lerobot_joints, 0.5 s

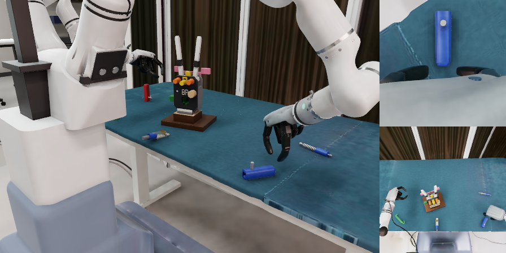R joints 37 -76 -29 -41 -112 83 23, 319 -366 54, -22 14 -97, 54 84 0, 37, tips -11 95 124, -26 124 149, -24 69 86, -40 74 73, -55 78 62. L joints -46 -72 -8 -95 34 61 1, 499 252 153, 31 -65 -70, 95 28 16, 30, tips -12 94 121, 3 122 150, 10 72 83, 28 75 80, 45 79 71. Camera -314 -648 377, 70 63 -35, 67 -74 0
{"right_j1.pos": 36.7, "right_j2.pos": -76.3, "right_j3.pos": -29.5, "right_j4.pos": -40.6, "right_j5.pos": -111.6, "right_j6.pos": 82.5, "right_j7.pos": 23.3, "right_grip.pos": 35, "right_thumb_x.pos": -10.6, "right_thumb_y.pos": 95.2, "right_thumb_z.pos": 123.9, "right_index_x.pos": -25.8, "right_index_y.pos": 124.3, "right_index_z.pos": 149.1, "right_middle_x.pos": -23.9, "right_middle_y.pos": 68.8, "right_middle_z.pos": 86.0, "right_ring_x.pos": -39.5, "right_ring_y.pos": 74.4, "right_ring_z.pos": 73.4, "right_little_x.pos": -55.3, "right_little_y.pos": 77.5, "right_little_z.pos": 62.0, "left_j1.pos": -46.1, "left_j2.pos": -72.5, "left_j3.pos": -8.1, "left_j4.pos": -95.1, "left_j5.pos": 34.2, "left_j6.pos": 61.4, "left_j7.pos": 0.7, "left_grip.pos": 28, "left_thumb_x.pos": -12.3, "left_thumb_y.pos": 94.2, "left_thumb_z.pos": 121.2, "left_index_x.pos": 3.0, "left_index_y.pos": 122.3, "left_index_z.pos": 150.3, "left_middle_x.pos": 10.2, "left_middle_y.pos": 72.4, "left_middle_z.pos": 83.2, "left_ring_x.pos": 28.4, "left_ring_y.pos": 75.2, "left_ring_z.pos": 79.9, "left_little_x.pos": 45.0, "left_little_y.pos": 79.5, "left_little_z.pos": 70.7}

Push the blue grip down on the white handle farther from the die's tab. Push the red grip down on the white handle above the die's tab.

{"right_j1.pos": 36.7, "right_j2.pos": -76.3, "right_j3.pos": -29.5, "right_j4.pos": -40.6, "right_j5.pos": -111.6, "right_j6.pos": 82.5, "right_j7.pos": 23.3, "right_grip.pos": 41, "right_thumb_x.pos": -10.3, "right_thumb_y.pos": 95.8, "right_thumb_z.pos": 123.1, "right_index_x.pos": -25.8, "right_index_y.pos": 123.9, "right_index_z.pos": 149.0, "right_middle_x.pos": -23.9, "right_middle_y.pos": 68.8, "right_middle_z.pos": 86.0, "right_ring_x.pos": -39.5, "right_ring_y.pos": 74.4, "right_ring_z.pos": 73.4, "right_little_x.pos": -55.3, "right_little_y.pos": 77.5, "right_little_z.pos": 62.0, "left_j1.pos": -58.3, "left_j2.pos": -68.7, "left_j3.pos": -2.4, "left_j4.pos": -95.2, "left_j5.pos": 17.0, "left_j6.pos": 59.8, "left_j7.pos": 20.8, "left_grip.pos": 38, "left_thumb_x.pos": -12.2, "left_thumb_y.pos": 93.5, "left_thumb_z.pos": 122.3, "left_index_x.pos": 3.0, "left_index_y.pos": 123.1, "left_index_z.pos": 150.5, "left_middle_x.pos": 10.2, "left_middle_y.pos": 72.4, "left_middle_z.pos": 83.2, "left_ring_x.pos": 28.4, "left_ring_y.pos": 75.2, "left_ring_z.pos": 79.9, "left_little_x.pos": 45.0, "left_little_y.pos": 79.5, "left_little_z.pos": 70.7}
